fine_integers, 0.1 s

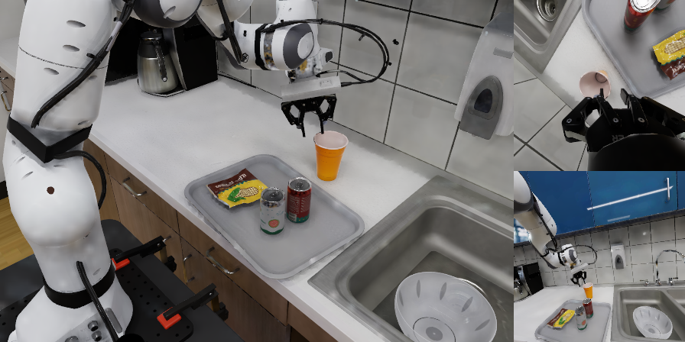R 650 10 146, 16 -12 -98, -71 68 -20, 45. Camera -140 -603 724, 56 59 -58, 72 -69 0
65005,1007,14640,-11902,27918,-2675,4484

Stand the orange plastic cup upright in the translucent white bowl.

65418,823,14336,-11641,28204,-3042,4472
